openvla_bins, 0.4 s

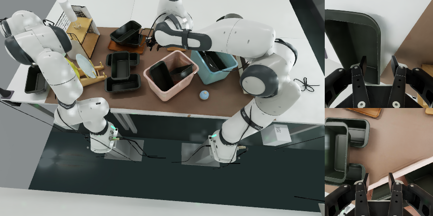R -50 -360 914, -27 24 93, 95 -8 30, 41. L -848 -298 1078, -20 73 65, 93 -6 36, 49. Camera 951, 1 -42 -91

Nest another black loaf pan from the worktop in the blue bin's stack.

82 130 134 123 123 135 121 128 128 128 128 128 128 143
